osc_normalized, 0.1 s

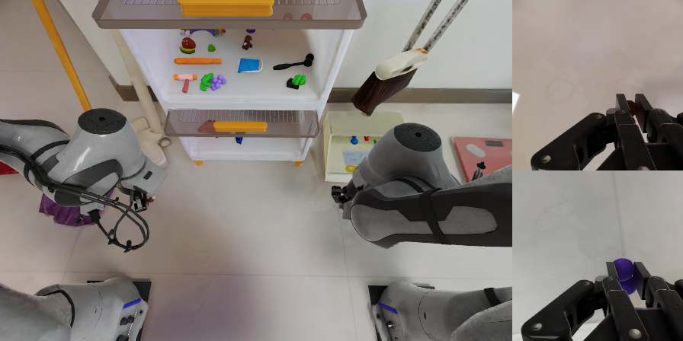R 273 -256 53, -3 0 -100, 18 98 -1, 25. L 274 345 63, -10 21 -97, 92 38 -1, 15. Camera 66 3 711, 43 1 -90, 2 -100 -1

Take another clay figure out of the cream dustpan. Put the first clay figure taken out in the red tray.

[-0.030, 0.088, -0.001, -0.001, -0.019, 0.027, 1.00, 0.028, 0.085, 0.002, 0.000, 0.003, 0.079, 1.00]
